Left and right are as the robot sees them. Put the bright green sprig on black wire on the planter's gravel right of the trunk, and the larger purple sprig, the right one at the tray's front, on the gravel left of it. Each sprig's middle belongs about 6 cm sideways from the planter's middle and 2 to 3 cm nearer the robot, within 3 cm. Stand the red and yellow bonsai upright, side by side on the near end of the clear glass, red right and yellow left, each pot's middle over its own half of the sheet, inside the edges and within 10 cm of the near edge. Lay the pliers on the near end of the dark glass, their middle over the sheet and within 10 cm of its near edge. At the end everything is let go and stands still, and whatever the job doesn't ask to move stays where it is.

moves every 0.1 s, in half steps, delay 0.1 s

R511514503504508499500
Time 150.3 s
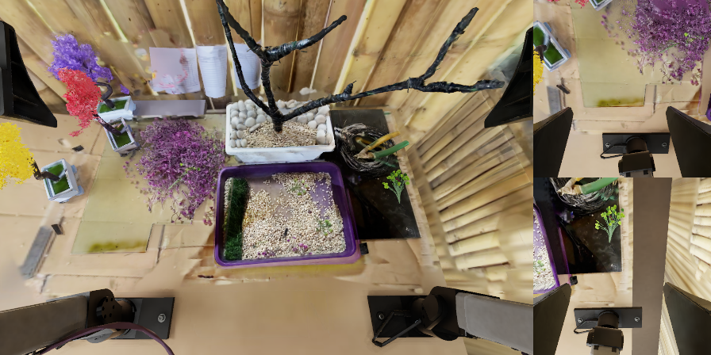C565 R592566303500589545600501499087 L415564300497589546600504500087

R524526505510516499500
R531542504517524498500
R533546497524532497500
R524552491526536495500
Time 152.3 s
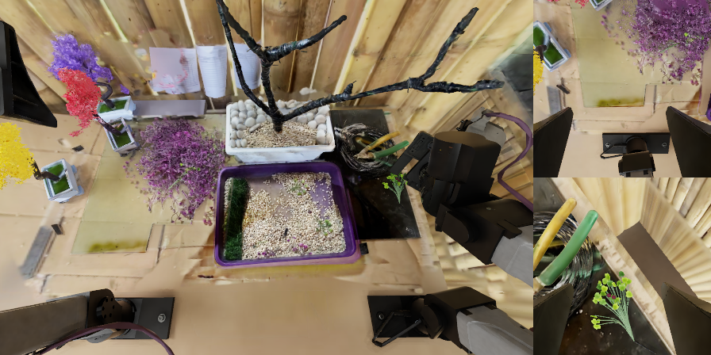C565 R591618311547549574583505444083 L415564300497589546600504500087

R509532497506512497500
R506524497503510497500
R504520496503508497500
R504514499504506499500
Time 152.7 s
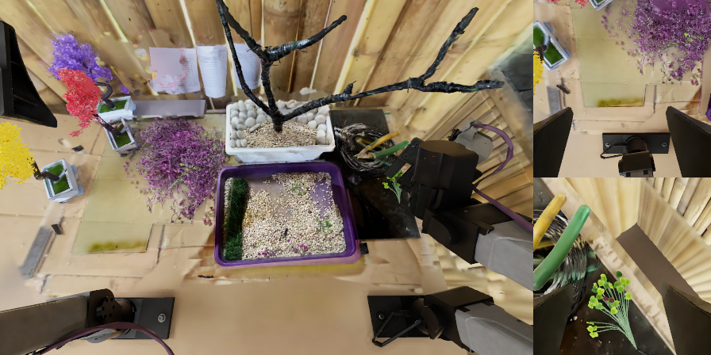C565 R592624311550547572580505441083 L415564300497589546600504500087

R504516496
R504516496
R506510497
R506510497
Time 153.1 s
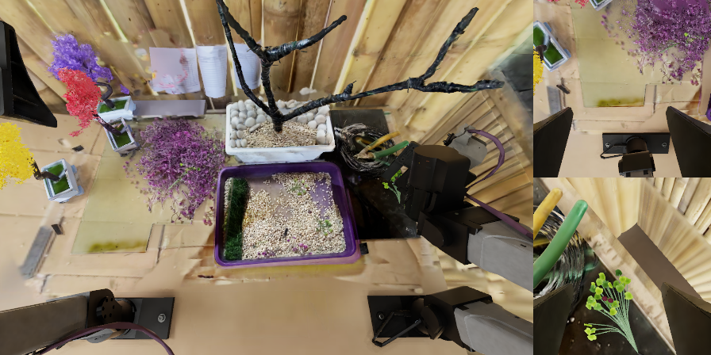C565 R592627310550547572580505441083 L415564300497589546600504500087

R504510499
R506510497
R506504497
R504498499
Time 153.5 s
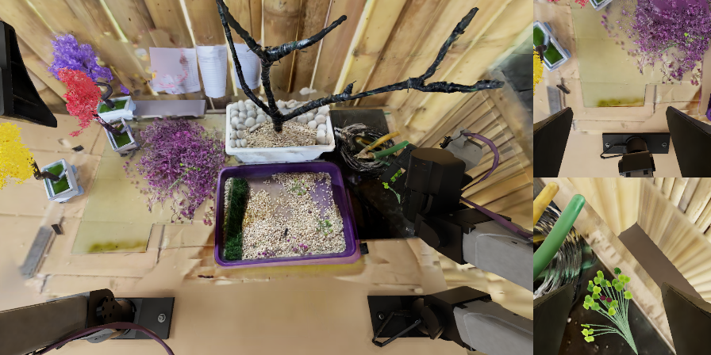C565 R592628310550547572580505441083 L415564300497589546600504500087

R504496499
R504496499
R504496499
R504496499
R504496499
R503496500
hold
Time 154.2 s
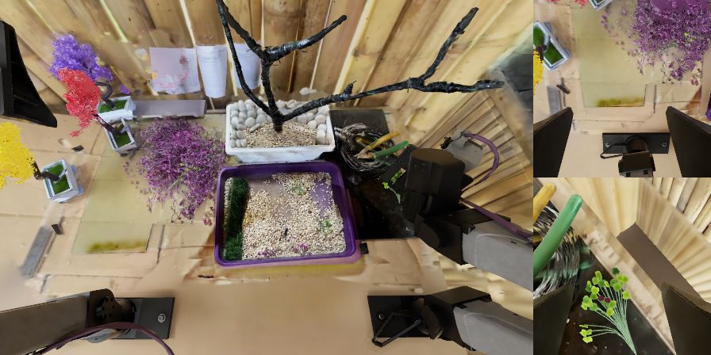C565 R592628310552547572579505439083 L415564300497589546600504500087

hold
hold
R498502504
R500508508
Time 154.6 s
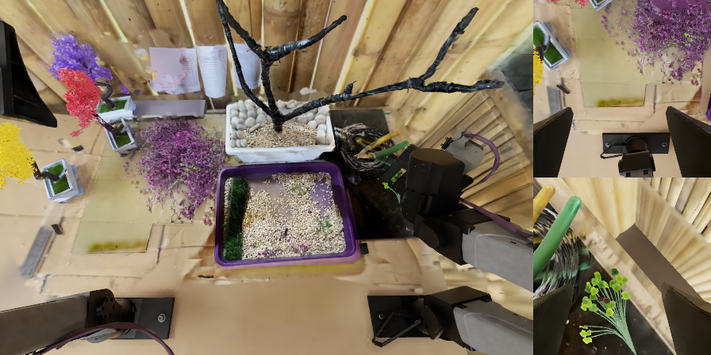C565 R592628310552546572579506439083 L415564300497589546600504500087

R498512507
R500516503496500498500
R500516503496500498500
R500514503
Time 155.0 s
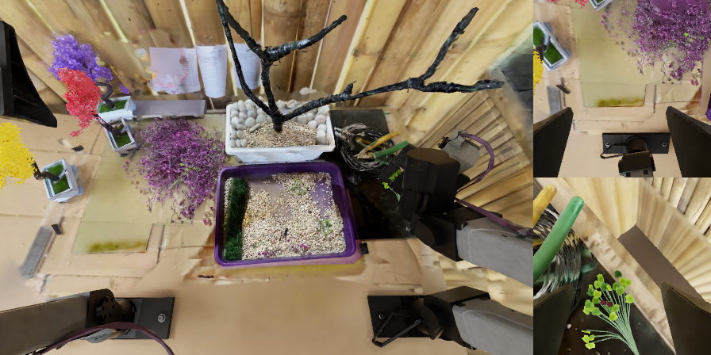C565 R592630312552546572579505439083 L415564300497589546600504500087

R499516501496500498500
R500516500493500498500
R500516500493500498500
R500514503
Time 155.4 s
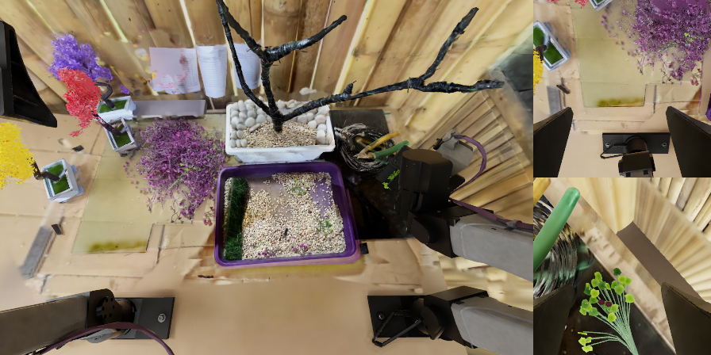C565 R592633311553548570579503439083 L415564300497589546600504500087

R500514503497500500500
R500510503
R500514500496500498500
R500520500493500498500
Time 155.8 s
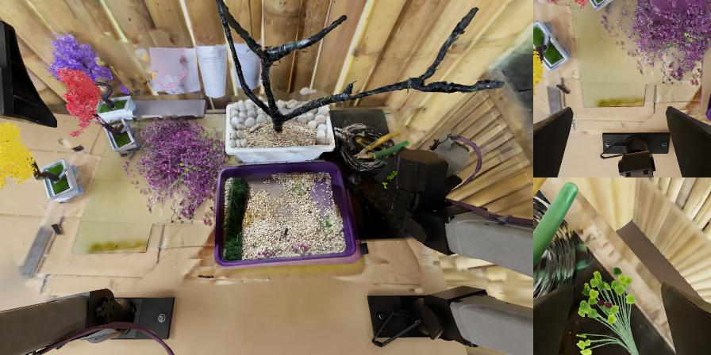C565 R592634312553548570579503438083 L415564300497589546600504500087

R500522497490498498500
R499528496487496498500
R497534494487496498500
R500500500500500500500
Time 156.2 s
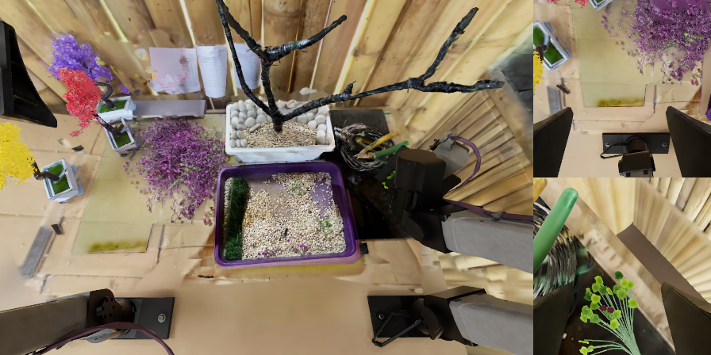C565 R592634313555546570577505437082 L415564300497589546600504500087

R500500500500500500500
hold
hold
R499502499497498500460
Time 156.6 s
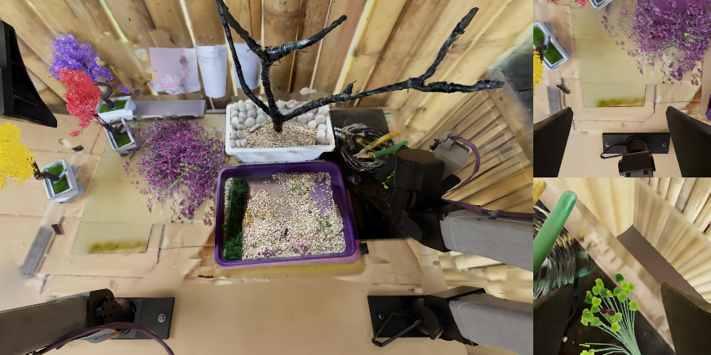C565 R593634313555545570577505436082 L415564300497589546600504500087

R499502499497498500460
R500502497497498500460
R500502497497498500460
R500504497497498500460
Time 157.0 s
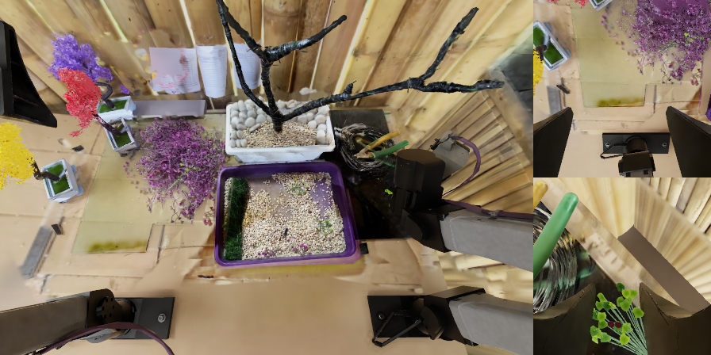C565 R592633314555544570577506436038 L415564300497589546600504500087

R499510496494498500464
R499510496494498500465
R499510496494498500465
R499510496494498500490
R499510496494498500490
R499510496494498500490
R499510496494498500490
R499510496494498500490
R499510496494498500490
R499510496494498500490
R499510496494498500490
R499510496494498500490
R499510496494498500540
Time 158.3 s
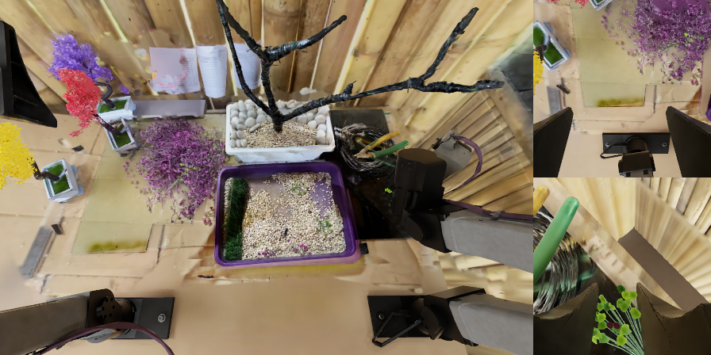C565 R593633314556544571576507436035 L415564300497589546600504500087

R499510496493496498540
R497514494492494500540
R496508498496494501508
R496508498496496501505
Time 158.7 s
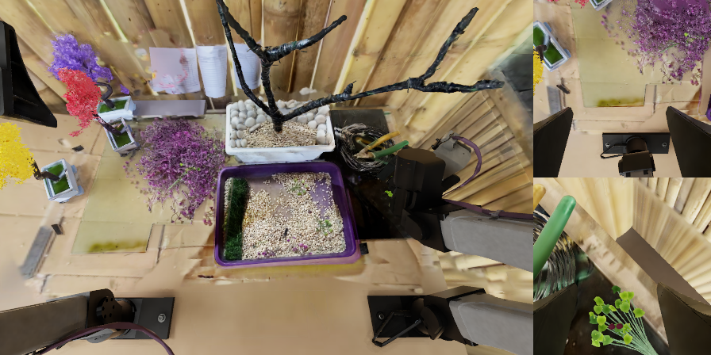C565 R593633313556544570576506435076 L415564300497589546600504500087

R496506498
R497506500
R497504500
R497504500
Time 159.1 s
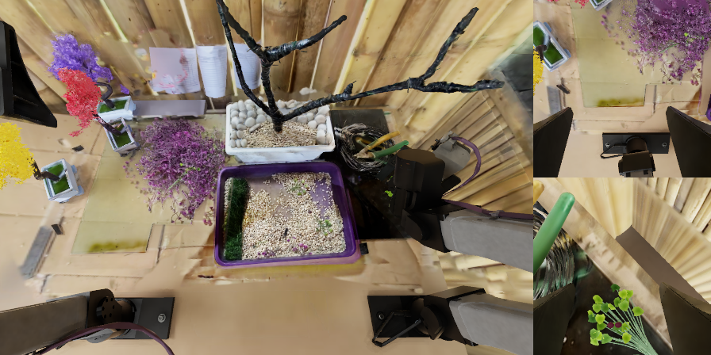C565 R593634313556545570576505435079 L415564300497589546600504500087

R493496496499490499500
R488488490501484499500
R482476487504476496500
R476468486507470496500
R478468491507470496500
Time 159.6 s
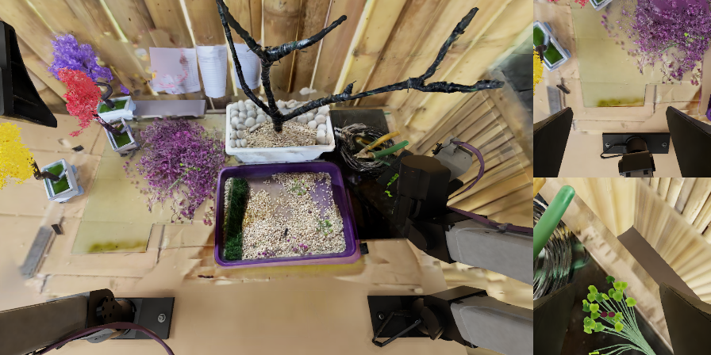C565 R592633310553544573580505440079 L415564300497589546600504500087

R479474492506472495500
R480482497504478496500
R483486499503482497500
R486490502501486499500
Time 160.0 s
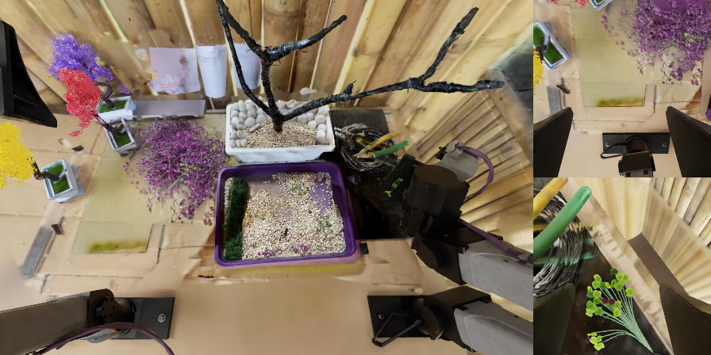C565 R590629308546540579585505448079 L415564300497589546600504500087

R489492505500490500500
R490494504500492500500
R491494505501492501500
R491492505501494501500
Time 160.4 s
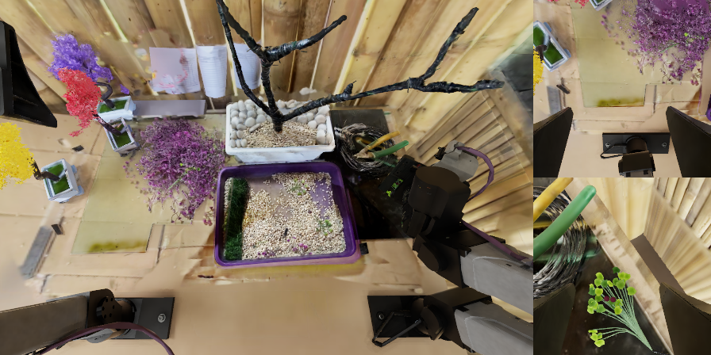C565 R590629308544540580587504450079 L415564300497589546600504500087

R491494505501494501500
R493494504501494501500
R493492504501494501500
R493492504501494501500
R493494504
R494494505
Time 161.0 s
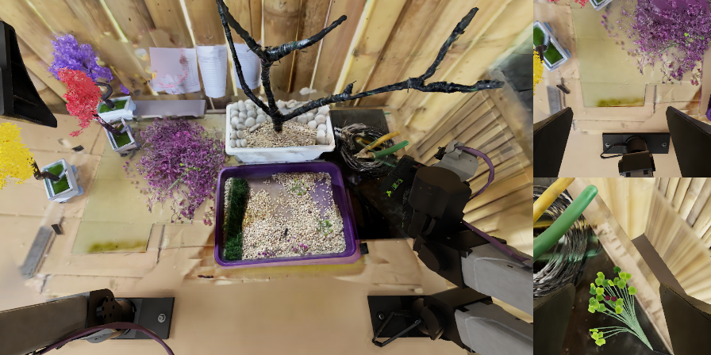C565 R590629308544540581587504451079 L415564300497589546600504500087

R494494505
R494494505
R494494505
R494494505
R494494505
R496494504
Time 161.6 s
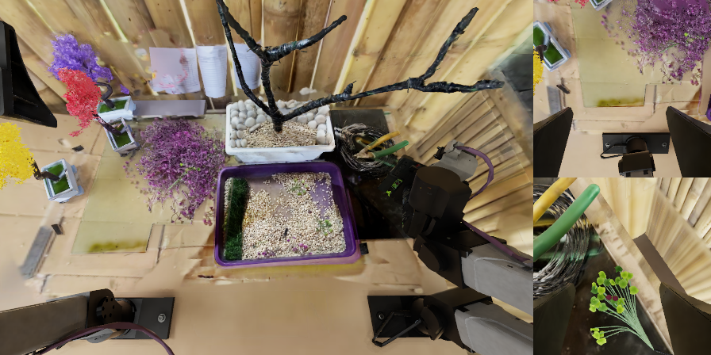C565 R589629308543540581587504452079 L415564300497589546600504500087

R496494504
R496494504
R496494504
R496494504
R496494504
R497494503
R498496504
hold
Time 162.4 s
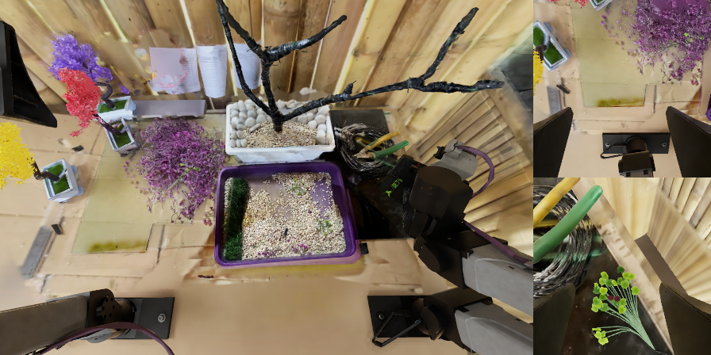C565 R589628308542540582588505453079 L415564300497589546600504500087

hold
hold
R500504503494490497500
R500510503486480494500
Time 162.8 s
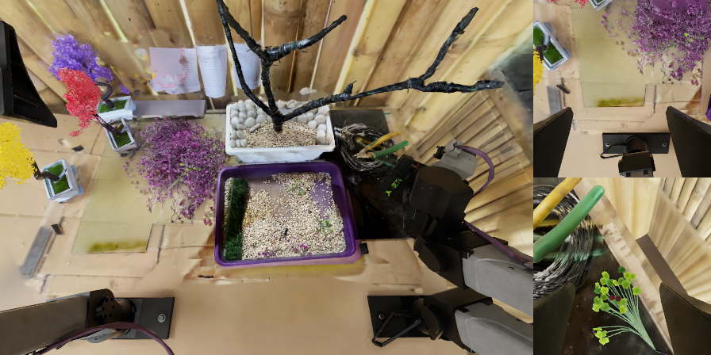C565 R588628309541540582589504454079 L415564300497589546600504500087

R500512503486478494500
R497512503489484497500
R496510504493490498500
R497510503494494500500
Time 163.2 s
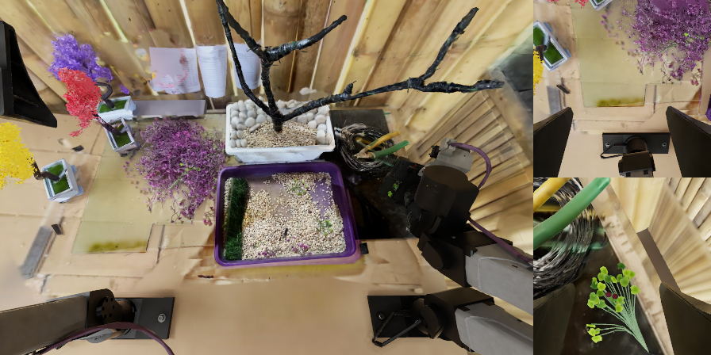C565 R588630308535545582592500461079 L415564300497589546600504500087

R500514503
R501516504496500498500
R503516503
R503516500494502500500
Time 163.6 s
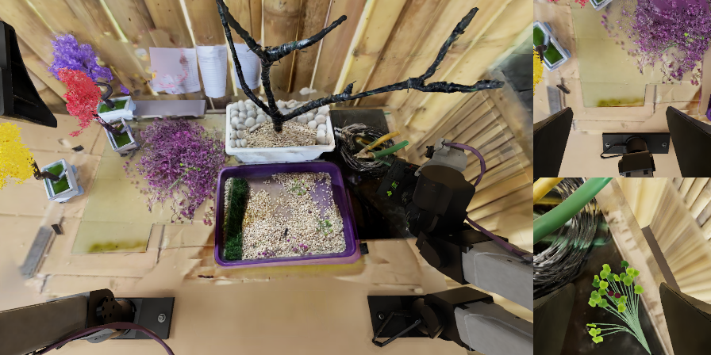C565 R588633309533547582593498463079 L415564300497589546600504500087

R503516500496502498500
R504514502
R504520499493502498500
R500500500500500500500
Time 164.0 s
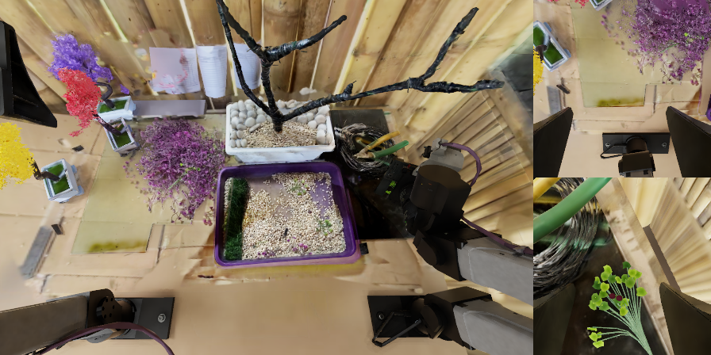C565 R588633310533546582593499463079 L415564300497589546600504500087

R500500500
hold
hold
R501502499500500500460
R501502499500500500460
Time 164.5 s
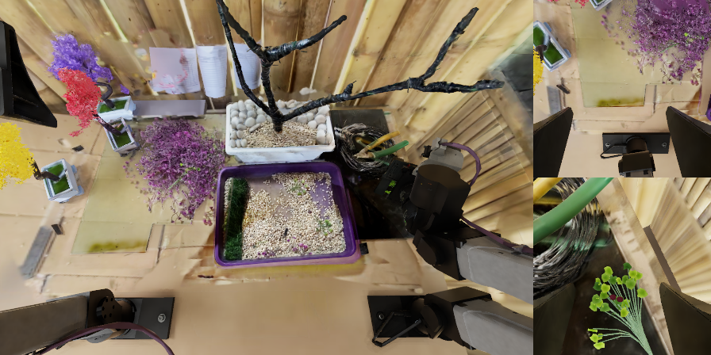C565 R588633310533546582593499463062 L415564300497589546600504500087

R501502499500500500460
R501502499500500500460
R501502499500500500460
R501502499500500500460
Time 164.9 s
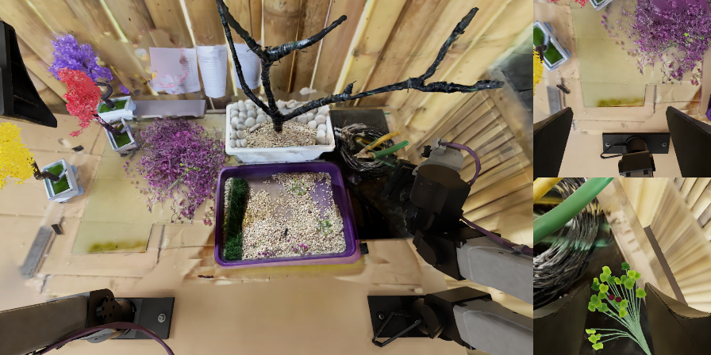C565 R588633310533546582593499464051 L415564300497589546600504500087

hold
R502502496
R501502499
hold
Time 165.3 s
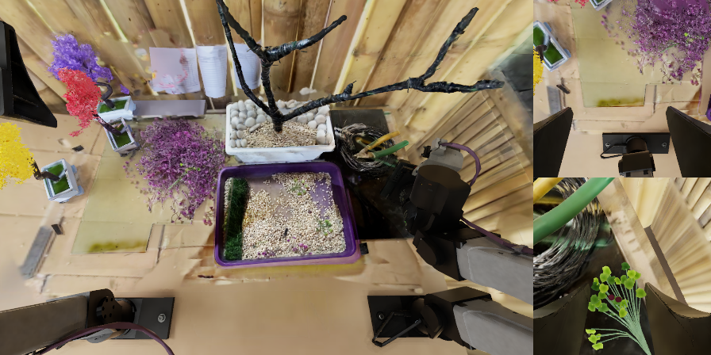C565 R588634310533546582593499464051 L415564300497589546600504500087

hold
R501478499
R501454499
R496414507503498503490
R489376524511494506490
R472362543521480513490
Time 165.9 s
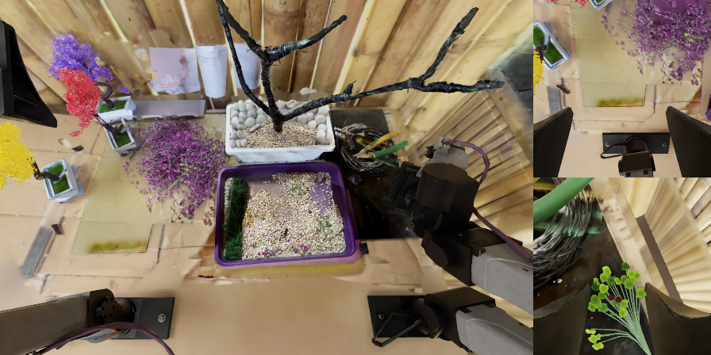C565 R588627306532552579593496465051 L415564300497589546600504500087

R459372544523468519490
R448408541518458522490
R438430539516450523490
R432446539515446522490
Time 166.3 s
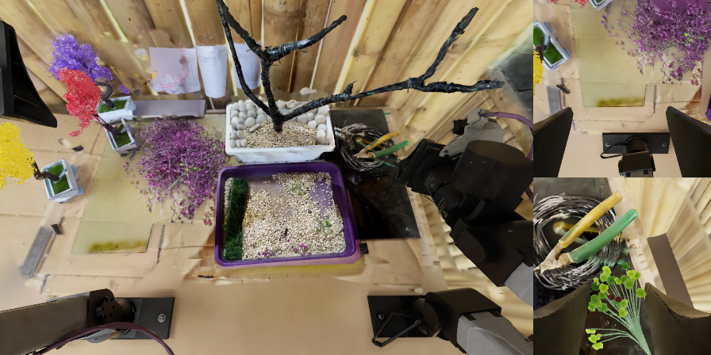C565 R584614312518546587597507476051 L415564300497589546600504500087

R429448539518444522490
R428450537518444522490
R430454533516442520490
R431456529516442520490
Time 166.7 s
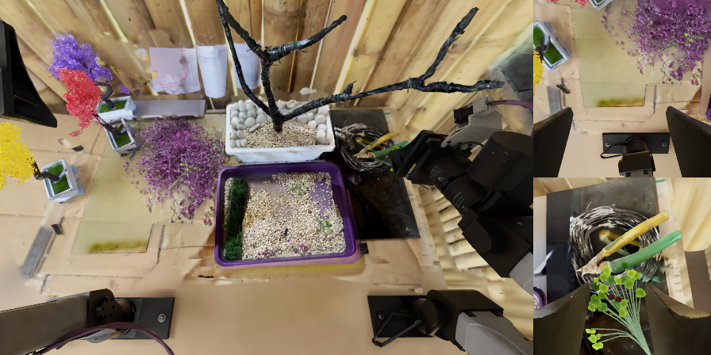C565 R577610317492541591598519500051 L415564300497589546600504500087

R431454526516442520490
R431454523516442520490
R434454521518442519490
R436454516518442519490
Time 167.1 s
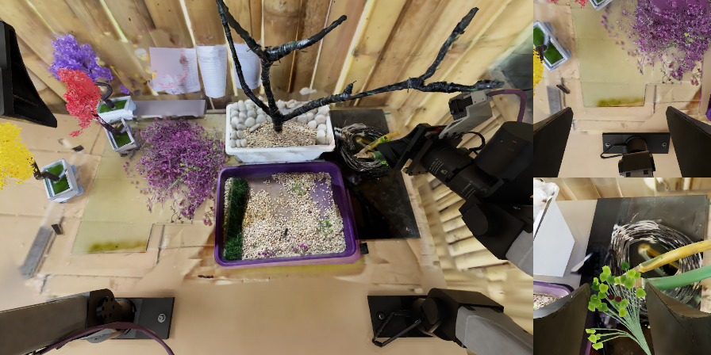C565 R568606321462531587591529529051 L415564300497589546600504500087

R437456512518442519490
R440458509518442519490
R443460507516442518490
R445462502514442517490
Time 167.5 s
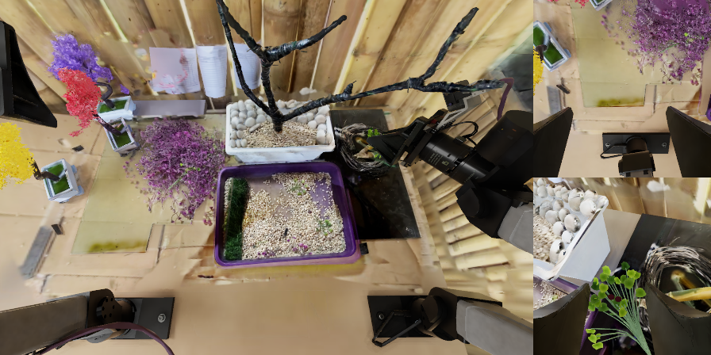C565 R560603324438520576577533554051 L415564300497589546600504500087

R446462501515442516490
R446464498514442515490
R448468497511442515490
R441472498509442513490
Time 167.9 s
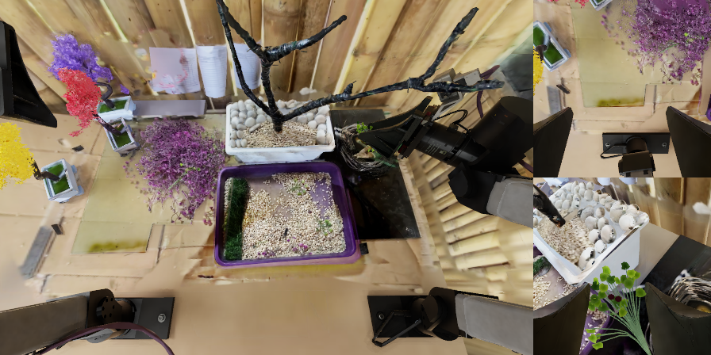C565 R553599326419509558558532575051 L415564300497589546600504500087

R434476496508442512490
R418484497507446510490
R407490500504450507490
R421494500500462506490
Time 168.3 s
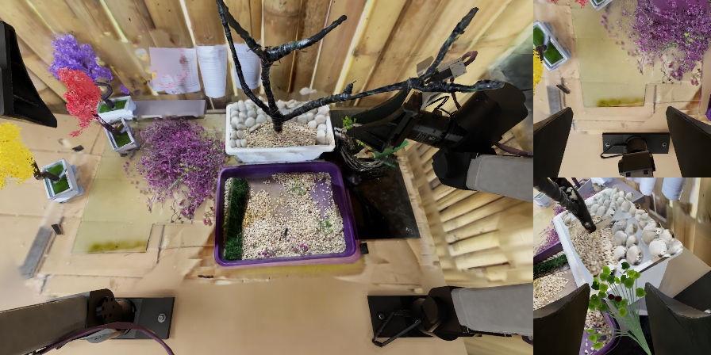C565 R544598327408502539538528588051 L415564300497589546600504500087

R428496508498476504490
R433496513497486503490
R437498515497492503490
R447498520
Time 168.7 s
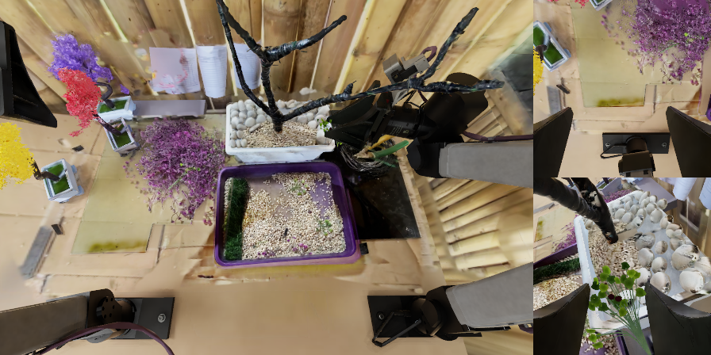C565 R532599327403500524523528593051 L415564300497589546600504500087

R457498524
R461496526
R468494524
R472494523
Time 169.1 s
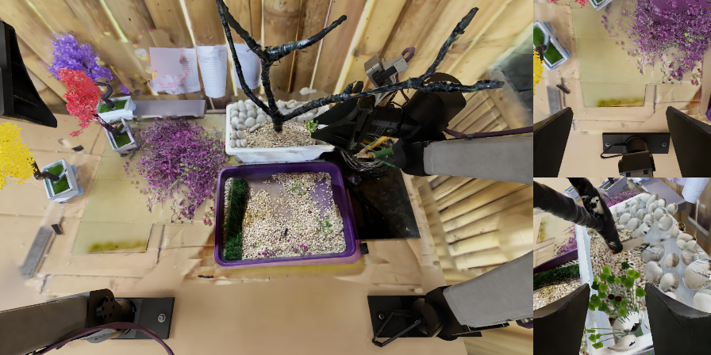C565 R525600327403500522521529593051 L415564300497589546600504500087

R475494523
R474494522
R475494520
R475494520
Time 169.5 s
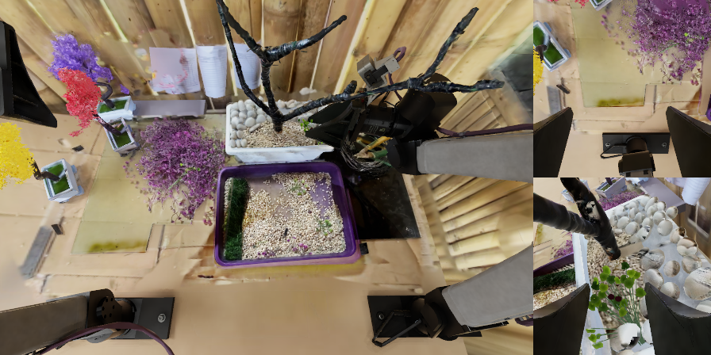C565 R523601328403500523522529593051 L415564300497589546600504500087

R477494519
R481492518
R485492517
R488490517
